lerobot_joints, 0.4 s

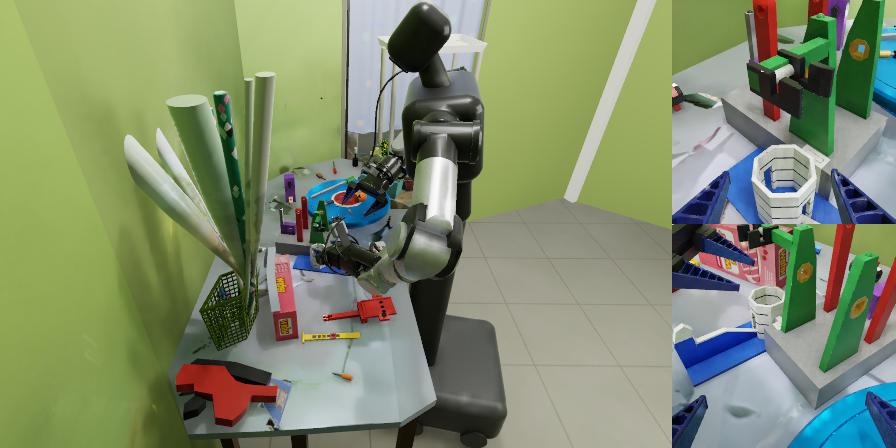R joints 4 -65 51 -128 64 4 -1, 236 -66 128, 51 78 -37, 84 -54 2, 103. L joints -6 67 -63 -109 65 -31 118, 300 141 106, 70 -67 -25, -69 -72 0, 67. Camera 58 1124 886, 17 -81 -57, -98 -20 0
{"right_j1.pos": 3.9, "right_j2.pos": -65.5, "right_j3.pos": 50.6, "right_j4.pos": -127.6, "right_j5.pos": 64.0, "right_j6.pos": 3.6, "right_j7.pos": -1.5, "right_grip.pos": 100, "left_j1.pos": -5.9, "left_j2.pos": 67.4, "left_j3.pos": -63.4, "left_j4.pos": -108.9, "left_j5.pos": 65.2, "left_j6.pos": -31.0, "left_j7.pos": 117.6, "left_grip.pos": 65}

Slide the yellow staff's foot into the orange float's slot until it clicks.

{"right_j1.pos": 3.9, "right_j2.pos": -65.5, "right_j3.pos": 50.6, "right_j4.pos": -127.6, "right_j5.pos": 64.0, "right_j6.pos": 3.6, "right_j7.pos": -1.5, "right_grip.pos": 100, "left_j1.pos": -4.8, "left_j2.pos": 68.0, "left_j3.pos": -62.6, "left_j4.pos": -110.4, "left_j5.pos": 66.5, "left_j6.pos": -31.1, "left_j7.pos": 118.3, "left_grip.pos": 66}
